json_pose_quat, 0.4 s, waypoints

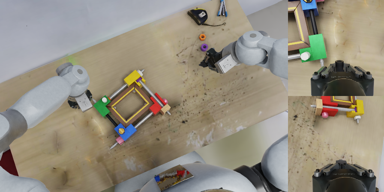R 392 -317 139, 28 27 -92, 92 19 34, 0. L 453 178 51, -5 10 -99, -13 99 11, 24. Camera 145 41 1239, 20 -9 -98, -42 -91 0
{"right": {"position": [0.392, -0.317, 0.139], "rotation": [0.029, 0.606, 0.770, 0.198], "gripper": 0.000}, "left": {"position": [0.453, 0.178, 0.051], "rotation": [0.022, 0.066, -0.996, -0.052], "gripper": 0.024}}

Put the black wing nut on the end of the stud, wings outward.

{"left": {"position": [0.477, 0.158, 0.047], "rotation": [0.019, 0.113, -0.989, -0.096], "gripper": 0.000}}
